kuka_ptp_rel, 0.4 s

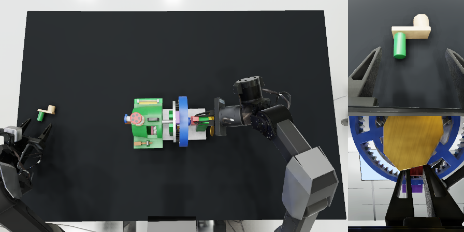R joints 21 110 -112 45 44 117, 412 -68 155, -1 84 -54, -100 -1 1, 14. L joints 38 114 -34 -77 -51 7, 408 491 34, 86 -20 -47, -23 -97 -1, 72. Camera 325 3 853, 14 0 -99, 0 -100 0

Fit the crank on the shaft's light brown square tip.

R: PTP_REL {A1 -0.28, A2 0.16, A3 2.39, A4 -2.40, A5 0.22, A6 -0.27}
R: GRIP(0.0)
L: GRIP(72.3)
